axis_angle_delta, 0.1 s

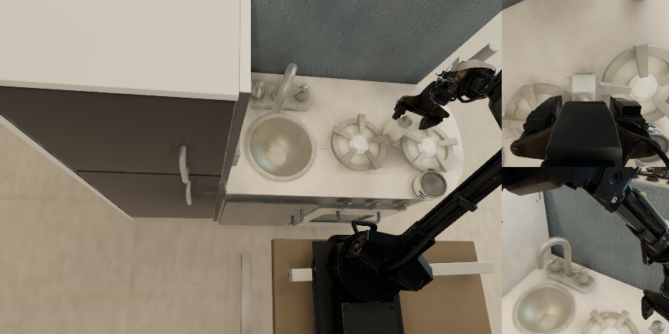R 308 -186 82, 1 -1 -100, -35 -94 1, 56. Camera -8 251 700, 30 -13 -95, -1 -99 13

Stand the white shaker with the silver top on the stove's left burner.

position: -0.4 0.3 -1.1; rotation: 0.33 0.56 0.76 1.4
